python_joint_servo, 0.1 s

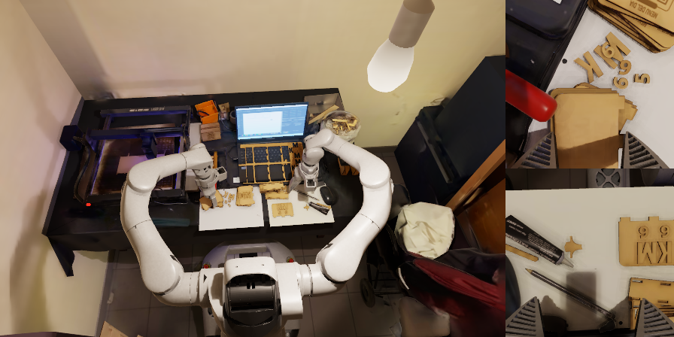R joints 37 -47 -129 -81 -19 53 48, 500 -272 81, -1 0 -100, 3 100 0, 102. L joints -33 30 126 -89 -84 60 -17, 498 166 36, -1 0 -100, -88 -47 1, 67. Camera -165 7 1399, 52 -3 -86, -7 -100 0
right.servo_j([0.640, -0.816, -2.257, -1.422, -0.339, 0.925, 0.830])
right.gripper.move(0.102)
left.servo_j([-0.574, 0.515, 2.197, -1.554, -1.465, 1.050, -0.296])
left.gripper.move(0.067)

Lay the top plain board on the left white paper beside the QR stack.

right.gripper.move(0.104)
left.servo_j([-0.623, 0.548, 2.174, -1.659, -1.526, 1.094, -0.235])
left.gripper.move(0.064)
